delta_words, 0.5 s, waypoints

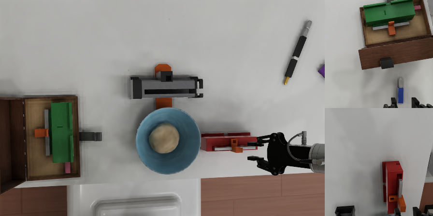R 379 741 -103, -50 87 0, 1 0 -100, 25. L -255 742 -48, 14 99 0, -13 2 -99, 30. Camera 854, 22 98 -1, 98 -22 0

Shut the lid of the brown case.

R right 0 tipaway 0 open 1 L right 29 up 72 away 15 tipnear 2 ccw 8 tipright 13 close 1
